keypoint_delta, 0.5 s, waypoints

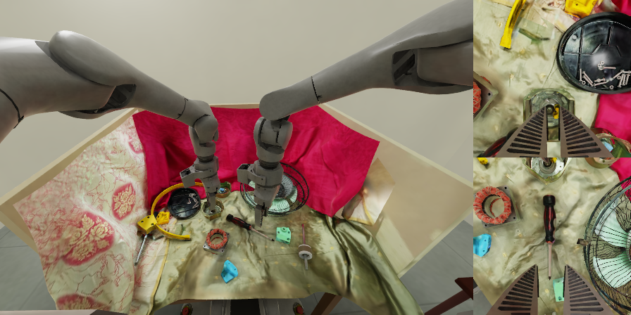R 89 520 404, 0 100 0, 51 0 86, 44. L -110 570 509, 0 100 0, -42 0 91, 19. Base. Camera 614, 0 54 84, 100 0 0

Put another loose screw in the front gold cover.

R500500500497500497501500505 L500487502504499494496499509 B500500500
